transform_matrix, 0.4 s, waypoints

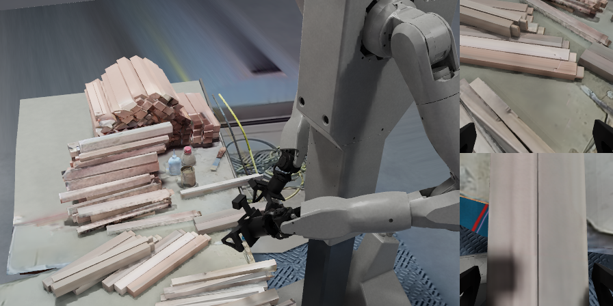R 175 -208 25, 52 -6 -85, -11 -99 1, 89. L 416 38 214, 41 -71 -58, -87 -50 0, 90. Base. Camera 973 1096 1315, -38 -73 -56, -89 46 0
right matrix: 0.848 -0.113 0.517 0.175 -0.093 -0.994 -0.065 -0.208 0.521 0.007 -0.853 0.025; gripper: 0.089
left matrix: 0.286 -0.866 0.409 0.416 -0.500 -0.499 -0.707 0.038 0.817 -0.003 -0.576 0.214; gripper: 0.090
base: 0.000 0.000 0.000

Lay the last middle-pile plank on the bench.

right matrix: 0.809 -0.118 0.576 0.196 -0.098 -0.993 -0.067 -0.207 0.580 -0.002 -0.815 0.122; gripper: 0.090
